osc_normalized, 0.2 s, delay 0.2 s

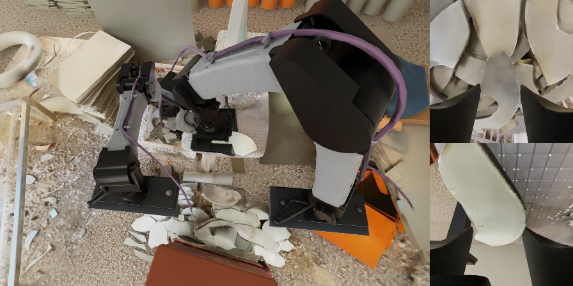R 152 -6 519, -5 -16 -99, 100 -5 -4, 68. L 448 310 109, 34 12 -93, 27 -96 -2, 53. Camera -85 -10 1063, 39 8 -92, 10 -99 -5

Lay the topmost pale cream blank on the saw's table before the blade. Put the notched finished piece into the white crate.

[-0.003, -0.003, 0.000, 0.000, 0.000, 0.000, -0.31, 0.002, -0.004, 0.002, 0.001, -0.006, 0.000, 0.05]
